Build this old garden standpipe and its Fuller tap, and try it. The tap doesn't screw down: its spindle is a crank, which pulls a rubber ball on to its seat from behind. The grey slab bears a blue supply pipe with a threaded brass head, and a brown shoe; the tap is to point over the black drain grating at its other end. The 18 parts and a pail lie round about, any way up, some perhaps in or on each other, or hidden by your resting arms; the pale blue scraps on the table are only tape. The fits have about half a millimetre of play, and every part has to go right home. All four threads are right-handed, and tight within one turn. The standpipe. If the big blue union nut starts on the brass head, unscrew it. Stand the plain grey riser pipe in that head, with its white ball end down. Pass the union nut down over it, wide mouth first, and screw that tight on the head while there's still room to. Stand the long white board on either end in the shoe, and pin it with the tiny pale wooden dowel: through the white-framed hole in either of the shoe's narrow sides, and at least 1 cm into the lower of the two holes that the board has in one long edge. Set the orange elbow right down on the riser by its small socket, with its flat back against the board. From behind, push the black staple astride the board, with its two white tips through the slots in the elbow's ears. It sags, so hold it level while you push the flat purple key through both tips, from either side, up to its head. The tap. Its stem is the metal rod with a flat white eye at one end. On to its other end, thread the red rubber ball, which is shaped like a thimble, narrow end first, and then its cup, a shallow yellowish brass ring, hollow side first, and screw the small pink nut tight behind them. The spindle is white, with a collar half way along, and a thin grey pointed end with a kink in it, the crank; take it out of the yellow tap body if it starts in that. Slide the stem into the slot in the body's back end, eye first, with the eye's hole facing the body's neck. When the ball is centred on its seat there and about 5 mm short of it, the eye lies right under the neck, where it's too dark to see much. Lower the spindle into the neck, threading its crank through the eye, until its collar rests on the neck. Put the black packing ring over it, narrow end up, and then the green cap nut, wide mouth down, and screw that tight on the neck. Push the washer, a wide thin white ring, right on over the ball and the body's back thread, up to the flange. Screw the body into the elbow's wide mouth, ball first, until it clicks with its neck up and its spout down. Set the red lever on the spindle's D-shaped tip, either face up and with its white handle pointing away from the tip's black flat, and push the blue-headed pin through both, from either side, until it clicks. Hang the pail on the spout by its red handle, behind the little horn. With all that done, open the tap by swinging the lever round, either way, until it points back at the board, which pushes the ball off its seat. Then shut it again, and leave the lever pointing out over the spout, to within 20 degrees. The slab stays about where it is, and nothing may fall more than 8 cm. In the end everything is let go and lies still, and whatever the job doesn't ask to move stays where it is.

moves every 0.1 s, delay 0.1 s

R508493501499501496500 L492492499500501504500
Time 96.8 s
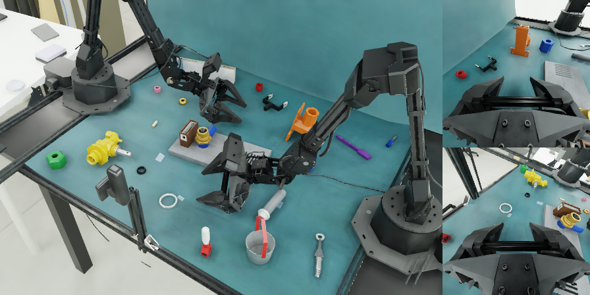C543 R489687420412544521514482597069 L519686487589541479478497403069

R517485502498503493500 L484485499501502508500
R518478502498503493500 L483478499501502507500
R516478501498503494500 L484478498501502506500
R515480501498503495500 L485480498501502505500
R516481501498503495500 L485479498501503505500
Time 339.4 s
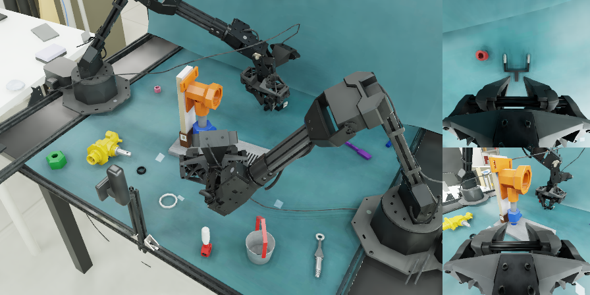C543 R496669438489516598599501511047 L539694504519596518569500428034

L502508502
L502506502
L502502501
hold
hold
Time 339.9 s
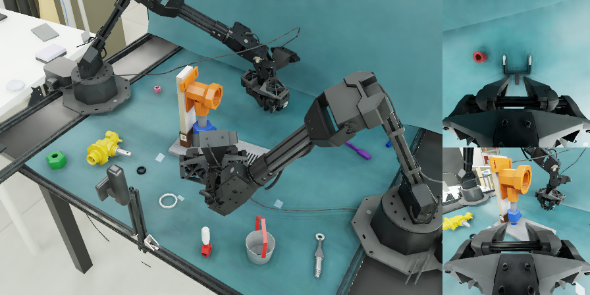C543 R496669438489516598599501511047 L539697505519597518569500428034

hold
L501499500500500500467
L501499500500500500467
L501499499500500499481
L501499499500500499493
L501499498500500500493
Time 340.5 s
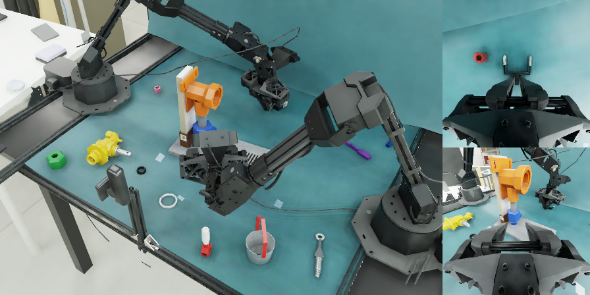C543 R496669438489516598599501511048 L539697505519596519570500428009

L500499499500500500493
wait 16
R492493504 L501491499
R484485508 L500484499
R479481510 L496476498499503500493
R479481512 L493470497499506499493
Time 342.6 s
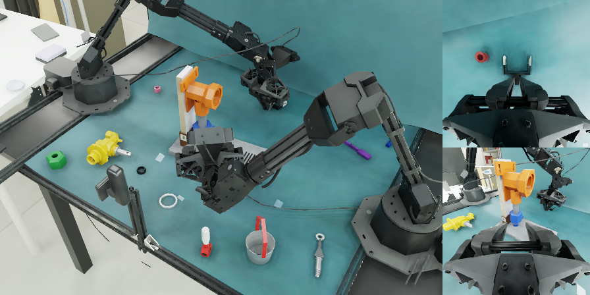C543 R493666439489516598599499512048 L538696505517597519570502428009

R479482512 L484464496499510498493
R479483512 L474464496500512499493
R484488509 L475471496500511499493
R483489510 L479477495499509499493
R480487511 L480482497499508499493
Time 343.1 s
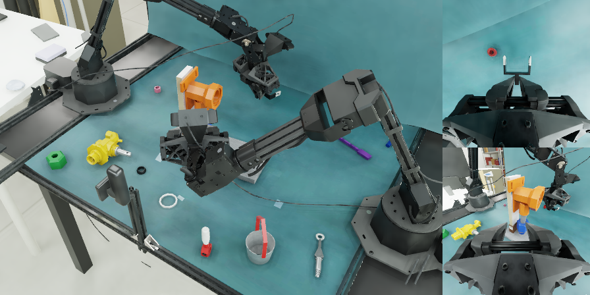C543 R485658443489516598599500511048 L531683503520597516558501418009

R486491509 L478480497500509499493
R492497505 L476480497500510499493
R496501502 L475480496499510500493
R497502502 L475481496499509500493
R497502502 L476482496499508500493
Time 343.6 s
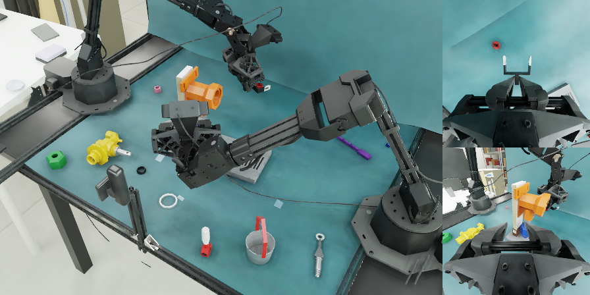C543 R482655445489516598599501511048 L522676503523597513547501412009

R497502502 L478484497500508500493
R497502502 L478484497500509500493
R497501502 L476484497500509500493
R497501502 L475484497500510500493
R499501502 L474483497500510500493
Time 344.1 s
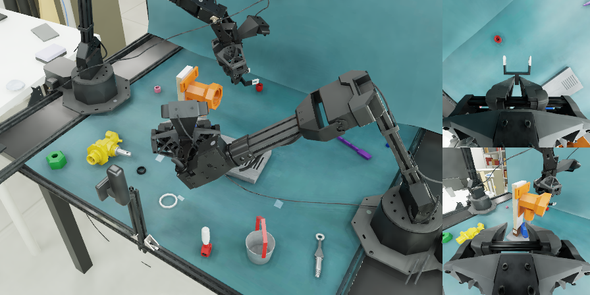C543 R481655445489516598599501511048 L513669501525596510535501406009

L475485496499509501493
L476486496499509501493
L477488497500508501493
L477488497500508501493
L473484496500511501493
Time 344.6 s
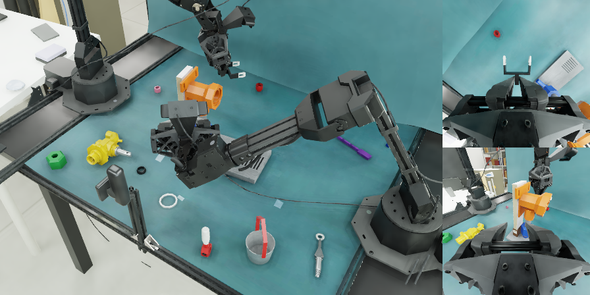C543 R481656445489516598599501511048 L504661500526596506522501402009

L468481496500513501493
L476487497500509501493
L474488495500509501493
L469487494500512502493
L465483493500514502493
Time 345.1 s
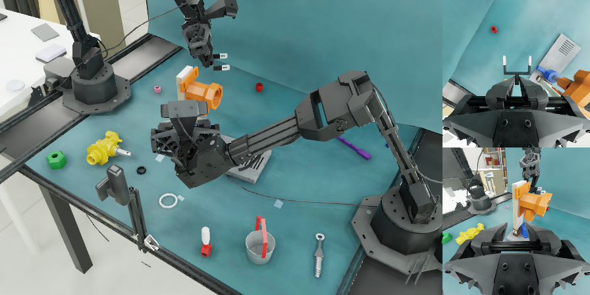C543 R481656445489516598599501511048 L493653499527596503506501400009

L466485491500513502493
L468489490500512502493
L471493488500511502493
L472496487500511502493
L470499482500512503493
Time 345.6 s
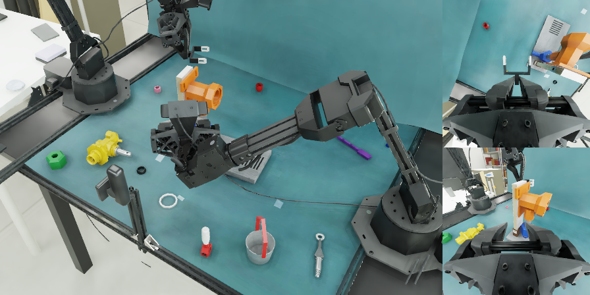C543 R481656445489516598599501511048 L480644494527596497487501401009

L467500477500514503493
L466500475501515502493
L468503474501515502493
L473505476501513502493
L478506480501510503493
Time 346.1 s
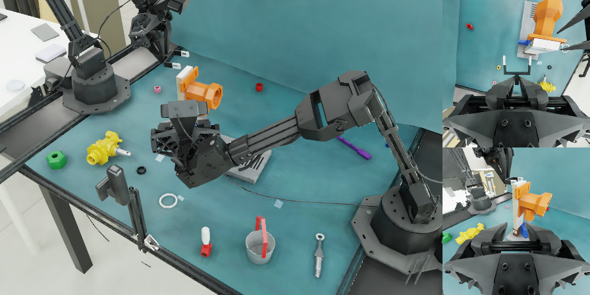C543 R481656445489516598599501511048 L465641483526596491465500406009

L482507484501508503493
L489507491502504502493
L494507490502504502493
L497507490502503502493
L498507489501504502493
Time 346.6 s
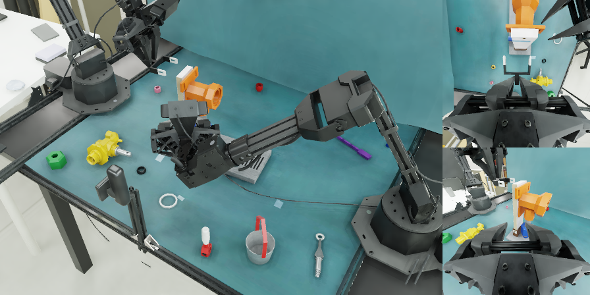C543 R481656445489516598599501511048 L460641478525596489457501410009

L502507490501502502493
L506506491
L509506492
L510505492
L509505493
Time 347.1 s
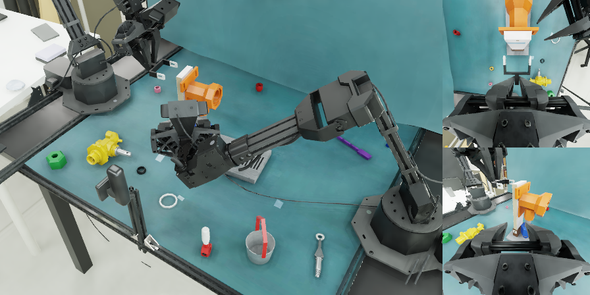C543 R481656445489516598599501511048 L461642475524596489455501411009

L507505496
L505505497
L504505498
L504505498
L504505498
L504505498
L504505499
L504504498
L503505499
L503505498
L503505498
L503505498
L503505498
L503505498
L503505498
L503505498
L506507497502500503493
L509508495503500504493
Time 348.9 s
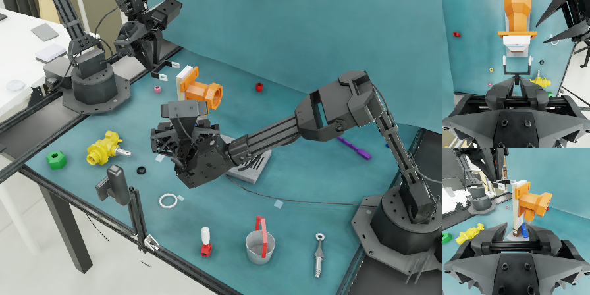C543 R481656445489516598599501511048 L462642474524596489455501411009

L510508495503500504493
L509508495503500504493
L509504496502500503493
L508500497
L507500498
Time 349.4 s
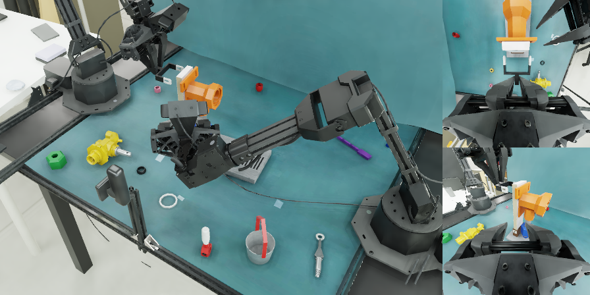C543 R481656445489516598599501511048 L465642473521597491455502411009

L505503499
L504505499
L503506499
L503505499
L503505499
L503505499
L503505499
L503505499
L502504499
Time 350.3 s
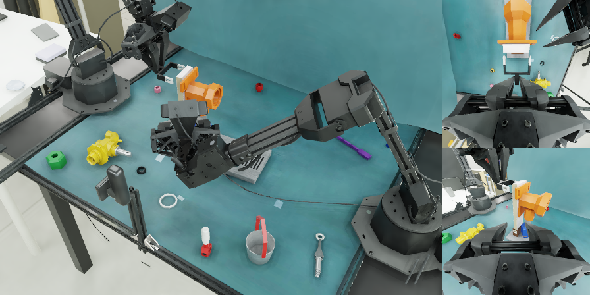C543 R481656445489516598599501511048 L466642473521598492455502411009

L501503499
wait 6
L502500499
L504500498499499500492
L504500499
L503499500
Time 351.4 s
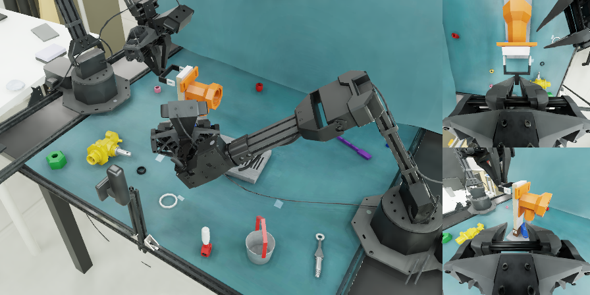C543 R481656445489516598599501511048 L467643472520598492456501410009

hold
hold
L502500499
L503500498
L502500499
hold
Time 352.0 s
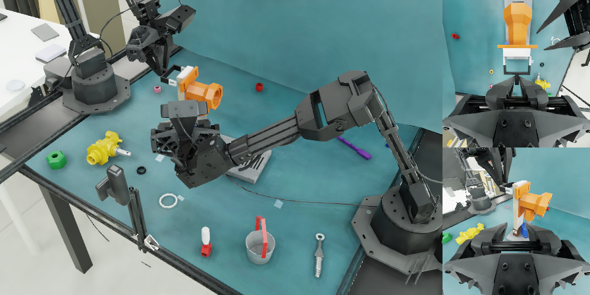C543 R481656445489516598599501511048 L468643472520598492456501410009

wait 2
L503499499
L506499497
L505499498
L502500499
hold
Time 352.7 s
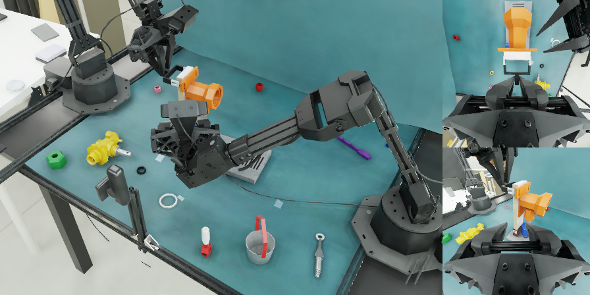C543 R481656445489516598599501511048 L469642471520598492456501410009

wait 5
L504500498
L508500496
L510500495
L511500495
L511500496
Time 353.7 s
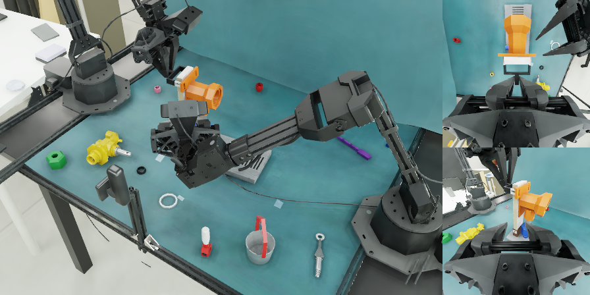C543 R481656445489516598599501511048 L472642469520598492456501410009

L509500496
L507500496
L506500496
L507500496
L508500497
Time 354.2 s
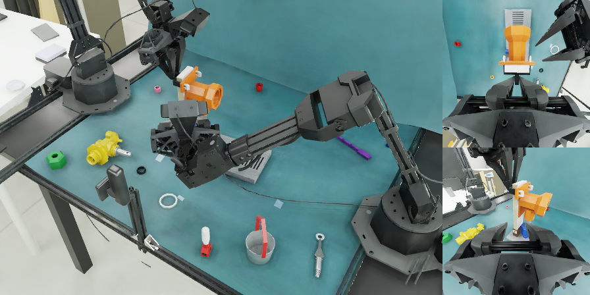C543 R481656445489516598599501511048 L476643468520598492456501410009

L505500498
L504500499
L503499499
L503499499
L503499499
L503499499
L503499499
L503499498
L503499499
L503499499
L503499498
L503499499
L503499499
L503499499
L503499499
L503499499
L503499499
L503499499
L503499499
R509499496499494495500 L503499499
R519498492498488491500 L503499499
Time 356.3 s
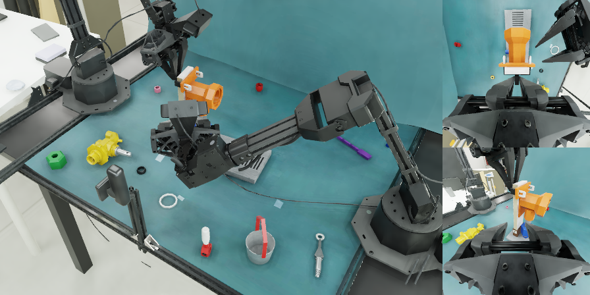C543 R482657445488517598599499513048 L476643467519598492455501411009

R525493489498485490500 L503499499
R525491488498485491500 L503499499
R525492486498485491500 L503499499
R525493486498485492500 L503499499
R525495486498486493500 L503499499
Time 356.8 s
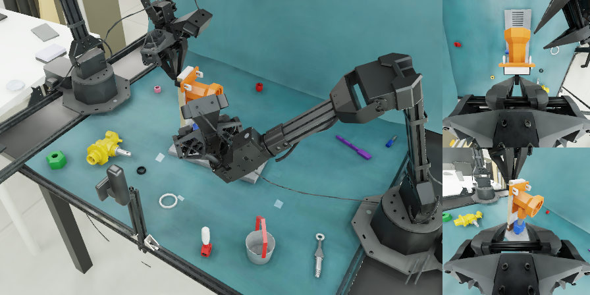C543 R491654442472523593594487531048 L476643467519598492455501411009

R524497487498487493500 L503499499
R528496485498484493500 L503499499
R534497483497481492500 L503499499
R526498486498486494500 L503499499
R528500487498487495496 L503499499
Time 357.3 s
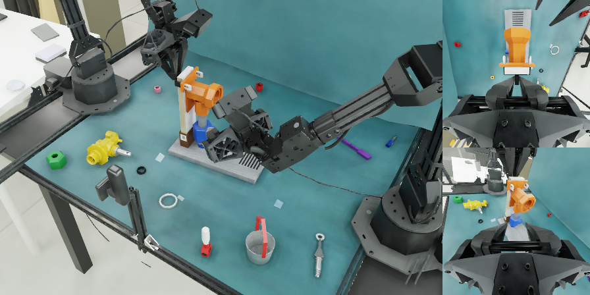C543 R503651435452530583582481554048 L476643467519598492455501411009

R533502487498485494500 L503499499
R531502489498487495500 L503499499
R530503491498489496500 L503499499
R530506492499489496500 L503499499
R532507493499489496500 L503499499
